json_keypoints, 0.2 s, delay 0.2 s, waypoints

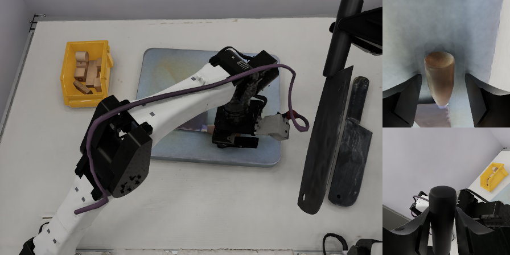R 325 -205 403, 41 89 19, 62 -12 -78, 33. L 317 -58 49, -6 -18 -98, -98 21 2, 66. Camera 1 8 736, 43 3 -90, 1 -100 -3
{"right": {"points": [275.2, -312.3, 380.1, 308.3, -202.2, 423.5, 341.1, -208.6, 382.4]}, "left": {"points": [324.7, -37.0, 166.5, 275.5, -49.3, 49.6, 359.2, -67.5, 47.7]}}

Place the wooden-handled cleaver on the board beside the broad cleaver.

{"right": {"points": [274.9, -311.8, 379.7, 318.3, -203.6, 409.9, 330.6, -206.1, 394.4]}, "left": {"points": [325.1, -36.6, 165.9, 308.5, -57.6, 48.5, 328.0, -61.7, 48.1]}}
